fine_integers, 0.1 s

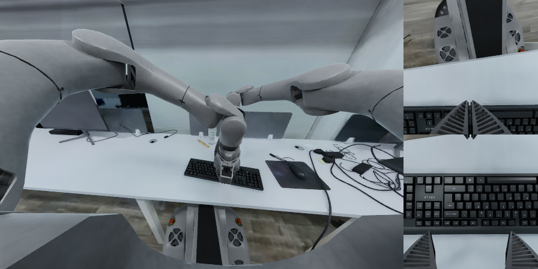R 289 -121 92, -10 2 -99, 23 97 0, 119. L 118 -80 91, 17 -4 -99, 23 97 0, 3. Base. Camera -238 25 557, 86 0 -51, 0 -100 0
28938,-12075,9196,-3584,-30134,-131,11899,11817,-8032,9128,3455,29494,-343,272,0,0,0

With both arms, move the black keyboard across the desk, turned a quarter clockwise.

28954,-12078,9204,-3593,-30141,-144,11899,11817,-8028,9125,3456,29480,-325,408,1007,31,19
